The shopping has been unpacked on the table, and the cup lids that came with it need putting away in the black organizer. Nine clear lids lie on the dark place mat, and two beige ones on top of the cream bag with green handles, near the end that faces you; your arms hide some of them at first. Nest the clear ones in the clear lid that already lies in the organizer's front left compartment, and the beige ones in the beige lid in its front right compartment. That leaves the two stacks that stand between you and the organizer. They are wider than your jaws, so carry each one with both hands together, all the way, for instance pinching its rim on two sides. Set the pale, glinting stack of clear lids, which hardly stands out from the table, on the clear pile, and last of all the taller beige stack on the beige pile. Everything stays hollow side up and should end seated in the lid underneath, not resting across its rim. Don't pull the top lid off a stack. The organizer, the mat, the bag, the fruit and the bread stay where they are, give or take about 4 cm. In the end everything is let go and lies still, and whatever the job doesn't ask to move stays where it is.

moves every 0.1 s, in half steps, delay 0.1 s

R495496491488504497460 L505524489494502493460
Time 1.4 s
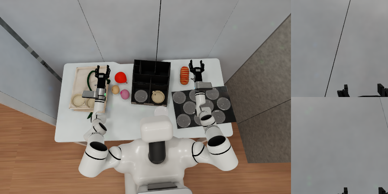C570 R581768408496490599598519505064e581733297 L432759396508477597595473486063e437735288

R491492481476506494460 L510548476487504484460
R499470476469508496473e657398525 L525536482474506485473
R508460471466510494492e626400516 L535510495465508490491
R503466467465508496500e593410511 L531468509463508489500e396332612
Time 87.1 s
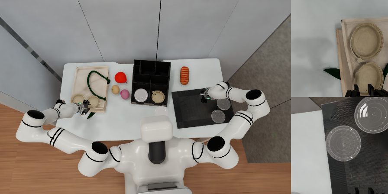C570 R595803356499598520500520402022e613682309 L407791338506594534515466593023e397666284

R570508504496506498500
R548506499496506498500
R536506496
R533506499
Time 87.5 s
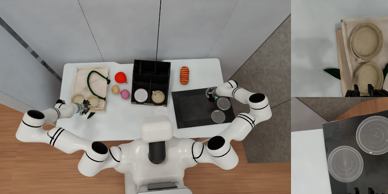C570 R607804358500598519498519402022e616684305 L407791338506594534515466593023e397666284

R538506499
R528506496
R520504498
R517504496497502501500
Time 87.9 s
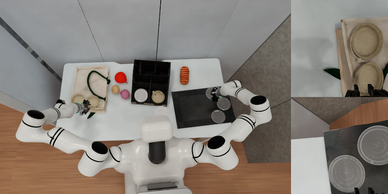C570 R613805359501598519498519402022e617686304 L407791338506594534515466593023e397666284

R517504496
R516504498
R516504498
R514504497
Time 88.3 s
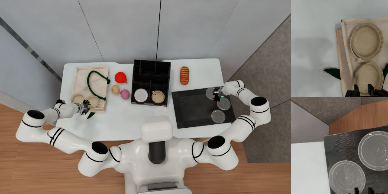C570 R616805359500598518498518402022e618688303 L407791338506594534515466593023e397666284

R509504495
R502502496
hold
hold
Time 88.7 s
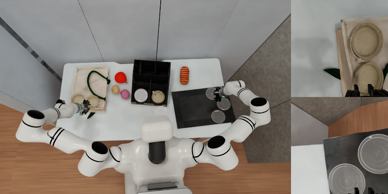C570 R617805359501598518498518402022e618689303 L407791338506594534515466593023e397666284

R501520498
R501538498
R498544495
R495540496
R497532497
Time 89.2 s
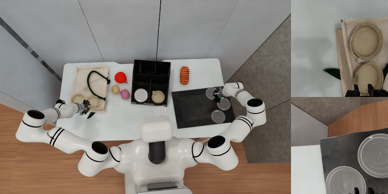C570 R618812359501598518498518402022e616694303 L407791338506594534515466593023e397666284

R497526497
R498516499498500499492
R498510499498500499492
R497506501500500500488
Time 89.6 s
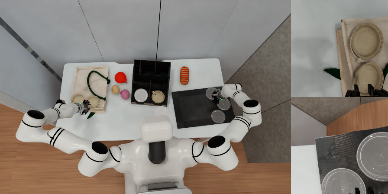C570 R618816358501598517498517402018e614698304 L407791338506594534515466593023e397666284

R500504500500500500492
R502502501500500500489
R501502498500502500494
R501478498509502499500
